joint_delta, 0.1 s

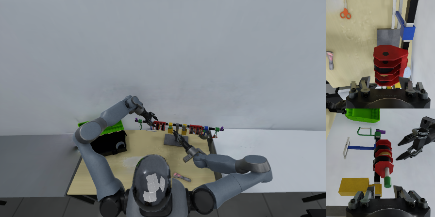R joints -139 -22 68 123 -11 -21 43, 498 -112 287, 80 59 5, -7 1 100, 39. L joints 108 66 -69 -74 97 -4 -65, 546 25 343, -3 -58 -82, 98 -17 8, 62. Camera -111 -51 1242, 68 2 -74, 0 -100 -3

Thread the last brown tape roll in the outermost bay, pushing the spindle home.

R566559461538441543393518 L496498498502499501497501
